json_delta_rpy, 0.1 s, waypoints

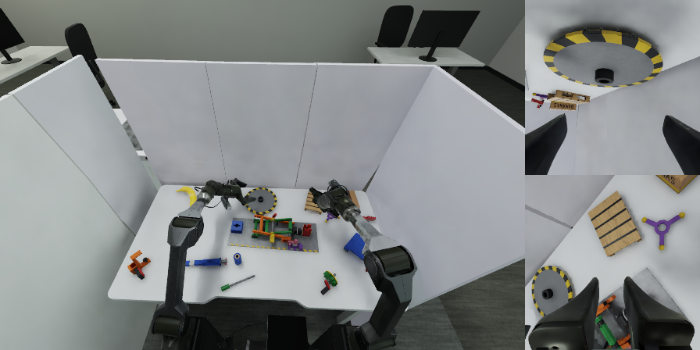R 465 -198 174, 50 5 -86, -58 -72 -38, 24. L 572 128 97, 41 -71 -57, 86 51 -3, 99. Camera -95 19 944, 68 4 -73, 5 -100 0

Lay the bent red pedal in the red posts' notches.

{"right": {"position": {"x": 35.3, "y": -90.5, "z": -12.3}, "rotation": {"roll": 2.5, "pitch": 1.0, "yaw": -23.2}, "grip": 0.24}, "left": {"position": {"x": 0.4, "y": 0.4, "z": 0.3}, "rotation": {"roll": -0.4, "pitch": 0.0, "yaw": -0.8}, "grip": 1.00}}
